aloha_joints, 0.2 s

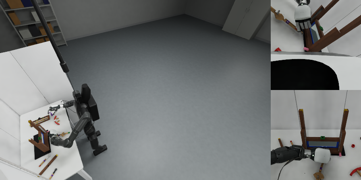R joints 12 -33 5 -25 -27 6 -14, 401 -263 163, 54 80 -26, 67 -21 72, 43, tips -61 120 175, -55 187 167, -41 122 106, -58 127 97, -85 124 93. L joints -56 28 -81 24 89 -11 32, 490 -7 29, 66 -22 -72, -30 -95 1, 11, tips -6 137 182, -6 168 178, 5 124 115, 24 130 113, 45 130 116. Camera -29 1224 1692, -37 -59 -72, -84 53 0
[-0.972, 0.497, -1.406, 0.419, 1.551, -0.199, 0.557, 0.11, -0.006, 0.137, 0.182, -0.006, 0.168, 0.178, 0.005, 0.124, 0.115, 0.024, 0.130, 0.113, 0.045, 0.130, 0.116, 0.211, -0.572, 0.090, -0.428, -0.469, 0.103, -0.243, 0.45, -0.061, 0.120, 0.175, -0.055, 0.187, 0.167, -0.041, 0.122, 0.106, -0.058, 0.127, 0.097, -0.085, 0.124, 0.093]

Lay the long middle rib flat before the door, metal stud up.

[-0.985, 0.466, -1.418, 0.461, 1.558, -0.181, 0.582, 0.00, -0.006, 0.137, 0.182, -0.006, 0.167, 0.178, 0.005, 0.124, 0.115, 0.024, 0.130, 0.113, 0.045, 0.130, 0.116, 0.211, -0.572, 0.090, -0.428, -0.469, 0.103, -0.243, 0.53, -0.061, 0.121, 0.175, -0.055, 0.186, 0.167, -0.041, 0.122, 0.106, -0.058, 0.127, 0.097, -0.085, 0.124, 0.093]
